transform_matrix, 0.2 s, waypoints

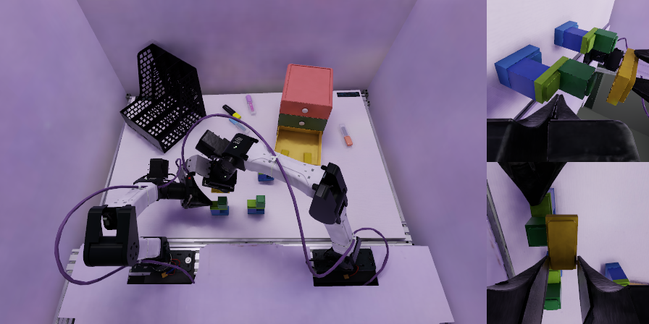R 207 92 150, 3 39 -92, 100 -5 2, 30. L 181 149 86, 16 -87 -46, 10 -45 89, 0. Camera -185 8 952, 52 2 -86, 0 -100 -2
right matrix: 0.040 0.999 0.034 0.207 0.919 -0.050 0.390 0.092 0.391 0.015 -0.920 0.150; gripper: 0.030
left matrix: 0.982 0.099 0.159 0.181 0.187 -0.453 -0.871 0.149 -0.014 0.886 -0.464 0.086; gripper: 0.000

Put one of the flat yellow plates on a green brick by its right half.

right matrix: 0.005 1.000 0.009 0.201 0.910 -0.008 0.414 0.102 0.414 0.007 -0.910 0.145; gripper: 0.017
left matrix: 0.982 0.100 0.160 0.182 0.188 -0.453 -0.871 0.148 -0.015 0.886 -0.464 0.086
